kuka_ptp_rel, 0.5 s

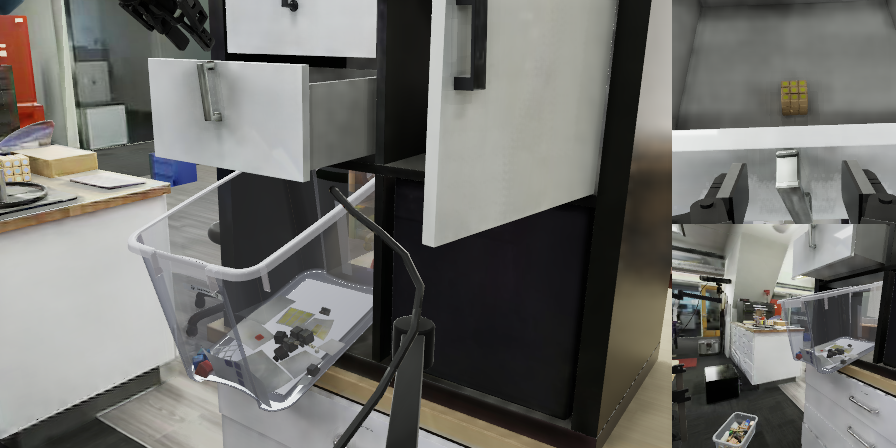R joints -195 -101 90 -126 -79 -10, 575 28 551, 74 -1 -67, -1 -100 0, 46. Camera -113 -741 570, 77 57 -28, 59 -80 0

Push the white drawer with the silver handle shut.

PTP_REL {A1 -0.41, A2 -2.17, A3 5.72, A4 -4.33, A5 0.43, A6 -0.12}
GRIP(46.5)
